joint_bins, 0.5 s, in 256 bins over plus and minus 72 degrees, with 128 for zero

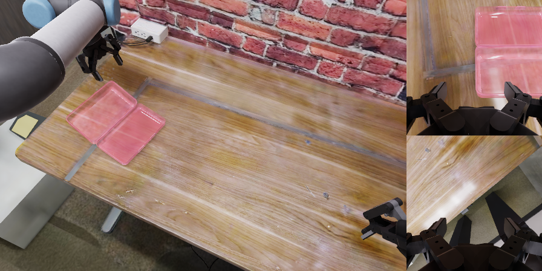R joints -204 -117 117 -89 -89 18, 324 -241 311, -1 3 -100, -66 -75 -1, 85. L joints -158 -43 59 -91 -112 125, 659 557 116, -8 -43 -90, -98 18 0, 85. Camera 120 -20 793, 52 23 -82, 41 -91 0

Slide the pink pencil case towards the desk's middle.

133 138 126 125 136 143 255 126 128 140 116 128 126 86
